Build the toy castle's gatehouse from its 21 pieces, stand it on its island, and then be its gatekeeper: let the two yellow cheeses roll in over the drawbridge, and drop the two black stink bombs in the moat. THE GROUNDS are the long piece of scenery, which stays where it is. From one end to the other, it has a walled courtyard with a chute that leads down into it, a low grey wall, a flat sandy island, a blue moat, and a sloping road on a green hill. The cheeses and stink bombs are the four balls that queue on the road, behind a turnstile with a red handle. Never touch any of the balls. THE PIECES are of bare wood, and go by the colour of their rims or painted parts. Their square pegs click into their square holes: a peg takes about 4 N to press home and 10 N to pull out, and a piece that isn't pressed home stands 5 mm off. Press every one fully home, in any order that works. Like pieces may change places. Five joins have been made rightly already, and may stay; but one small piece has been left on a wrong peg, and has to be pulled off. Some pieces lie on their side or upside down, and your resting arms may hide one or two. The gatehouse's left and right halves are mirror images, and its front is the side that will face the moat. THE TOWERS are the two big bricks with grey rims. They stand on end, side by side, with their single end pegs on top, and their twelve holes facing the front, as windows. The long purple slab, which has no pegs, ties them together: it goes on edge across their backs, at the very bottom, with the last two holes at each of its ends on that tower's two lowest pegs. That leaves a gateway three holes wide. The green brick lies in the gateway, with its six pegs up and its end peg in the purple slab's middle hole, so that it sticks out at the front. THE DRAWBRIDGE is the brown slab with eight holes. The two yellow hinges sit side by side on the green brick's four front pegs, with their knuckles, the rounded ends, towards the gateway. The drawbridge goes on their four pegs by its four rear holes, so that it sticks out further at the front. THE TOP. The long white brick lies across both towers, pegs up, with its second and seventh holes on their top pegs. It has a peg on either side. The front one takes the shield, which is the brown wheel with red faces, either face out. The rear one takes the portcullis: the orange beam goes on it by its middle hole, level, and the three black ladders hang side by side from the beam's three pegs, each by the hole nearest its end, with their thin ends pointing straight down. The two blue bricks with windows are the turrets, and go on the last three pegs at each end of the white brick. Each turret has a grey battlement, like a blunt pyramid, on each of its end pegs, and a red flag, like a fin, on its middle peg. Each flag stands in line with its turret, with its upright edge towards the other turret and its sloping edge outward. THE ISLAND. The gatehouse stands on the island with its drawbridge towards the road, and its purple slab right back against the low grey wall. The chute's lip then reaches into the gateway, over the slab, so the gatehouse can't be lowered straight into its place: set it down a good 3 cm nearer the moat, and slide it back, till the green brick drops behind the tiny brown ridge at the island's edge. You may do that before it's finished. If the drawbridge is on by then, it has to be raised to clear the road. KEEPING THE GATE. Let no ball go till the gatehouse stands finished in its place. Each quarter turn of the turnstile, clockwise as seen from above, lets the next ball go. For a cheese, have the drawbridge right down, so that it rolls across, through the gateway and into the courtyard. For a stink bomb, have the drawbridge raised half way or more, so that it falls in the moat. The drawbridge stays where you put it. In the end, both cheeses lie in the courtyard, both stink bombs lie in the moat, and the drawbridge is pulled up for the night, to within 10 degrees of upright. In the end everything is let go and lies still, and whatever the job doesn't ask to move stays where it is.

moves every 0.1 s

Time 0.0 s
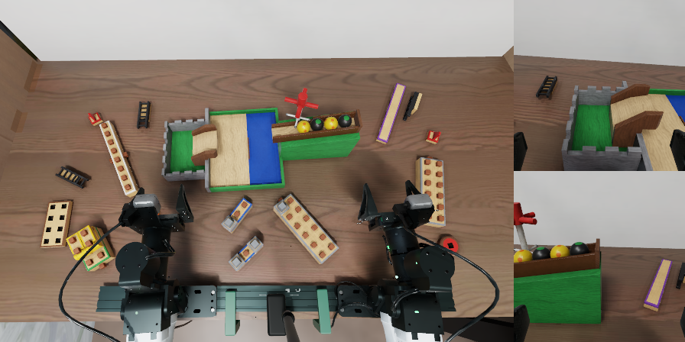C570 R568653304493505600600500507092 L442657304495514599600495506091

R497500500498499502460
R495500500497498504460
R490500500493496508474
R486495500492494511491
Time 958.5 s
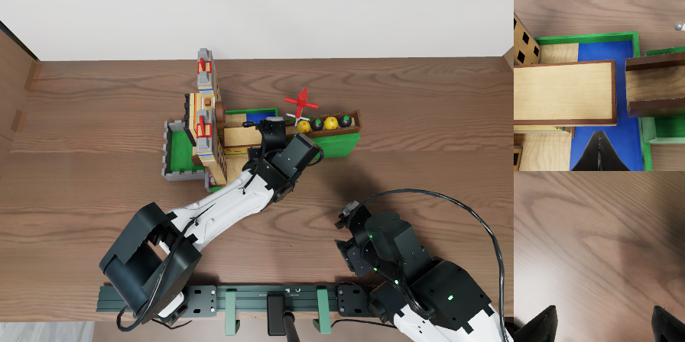C570 R547669278475587543584497555057 L502670336486566574599511508000

L498496503
L498496503
L498497503
L498497503
L498497503
L498497503
L498497503
L498497503
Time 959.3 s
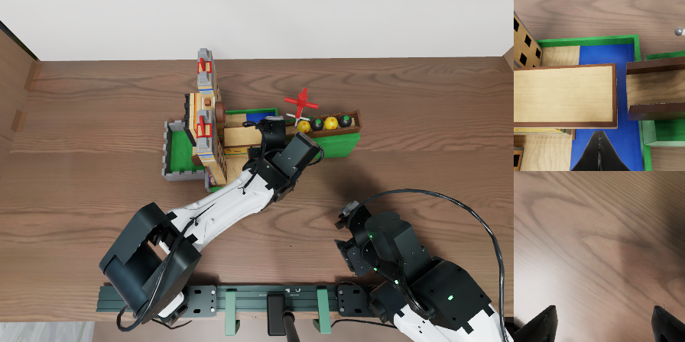C570 R547669278475587543584497555057 L502669337485565575599511509000

L498498502
hold
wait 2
L498506507
L497512513
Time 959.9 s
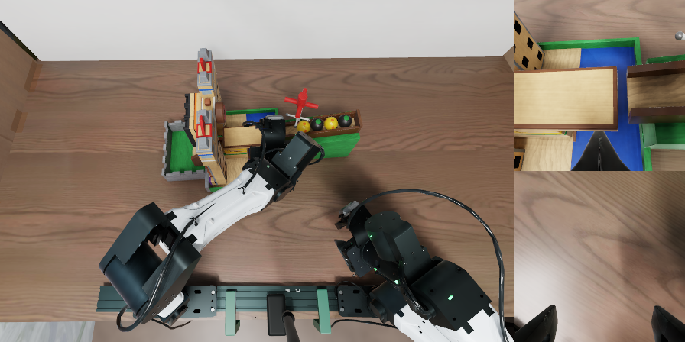C570 R547669278475587543584497555057 L502668338485564576599511510000

L497516517
L494523518498501502500
L495527512496502503500
L498527506496503503500
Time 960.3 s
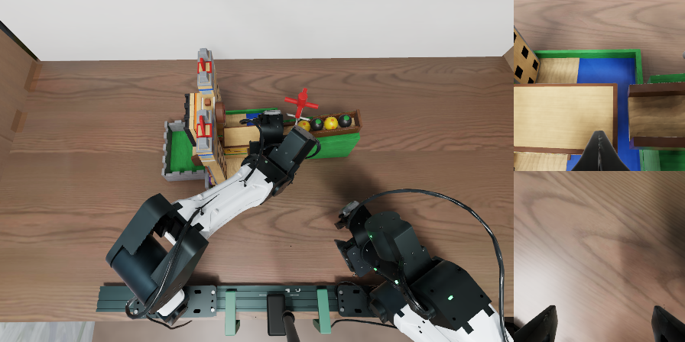C570 R547669278475587543584497555057 L502670342486562577599509512000

L501531502496503503500
L501535501496502504500
L499537498494502504500
L498535496494502505500
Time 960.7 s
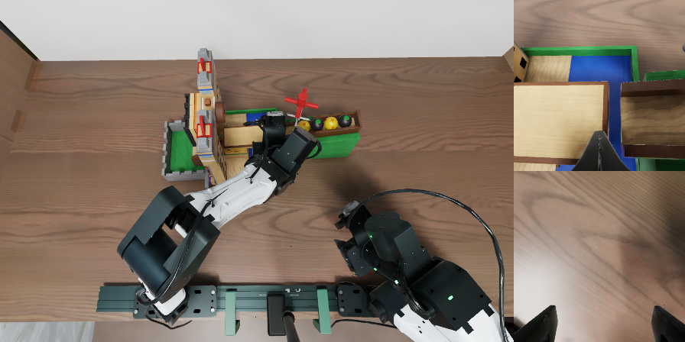C570 R547669278475587543584497555057 L503675344486562577599509511000

L498527496495502504500
L497524495496502503500
L496521495496502503500
L495522495495502504500
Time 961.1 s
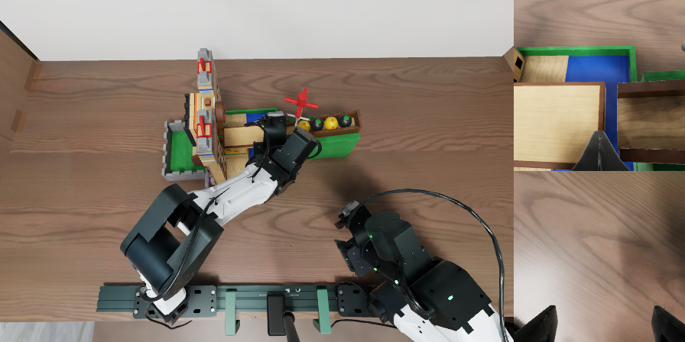C570 R547669278475587543584497555057 L504676345486562578599508511000

L491511493495501504500
L489498493495502504500
L491498494495502504500
L496495497498502501500
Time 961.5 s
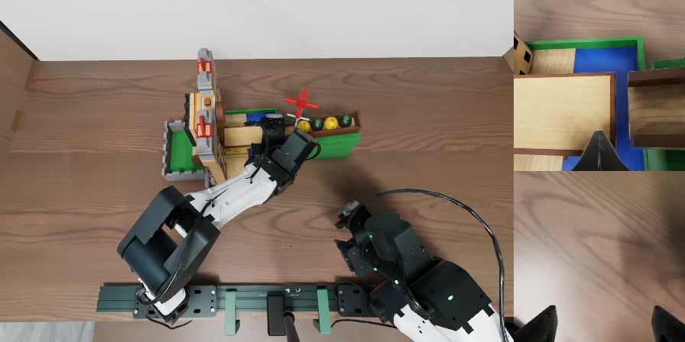C570 R547669278475587543584497555057 L502676343484564575599512511000

L498498500
hold
hold
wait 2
L498500501
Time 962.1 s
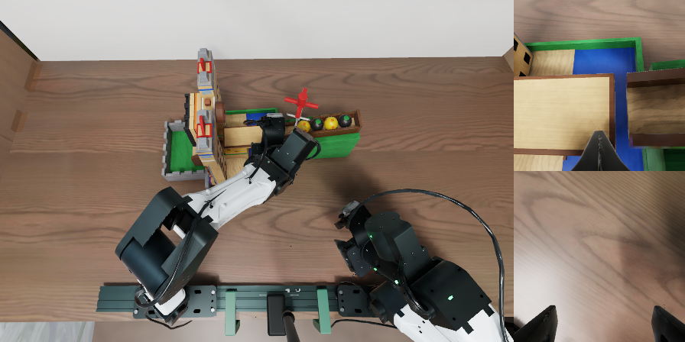C570 R547669278475587543584497555057 L502675343485564575599512510000

L498501500
L498502500
L498502499
L498502499
L498502500
L498502499
L498502499
L498502499
L498502500
L498502500
L498502499
L499502499
L498502499
L498502499
L499502499
L499502499
L498502499
L500497493
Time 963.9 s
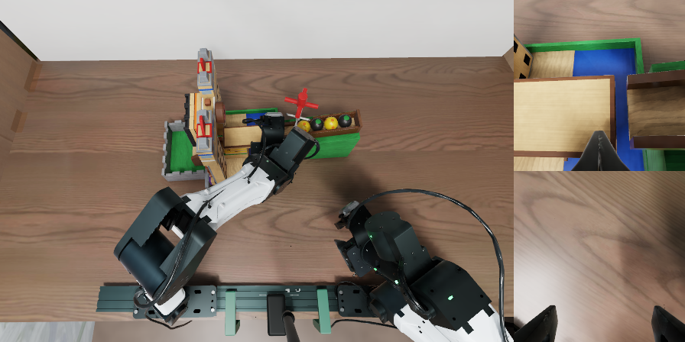C570 R547669278475587543584497555057 L502675343486565575599512509000

L501491486
L508479479499501499500
L516470474498502497500
L533458483496507492500
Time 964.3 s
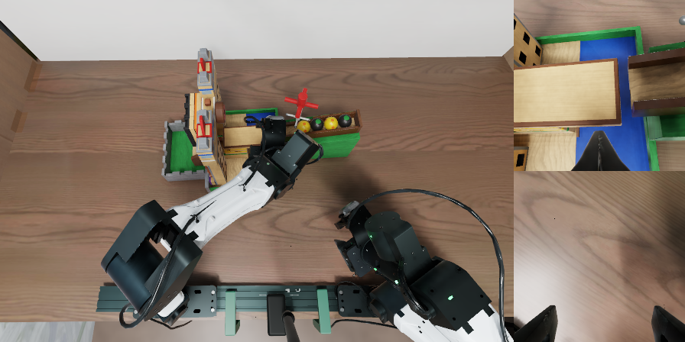C570 R547669278475587543584497555057 L502669336486568572599515505000

L545447495495511487500
L550446504493514483500
L550452504491517483500
L545468506491518486500
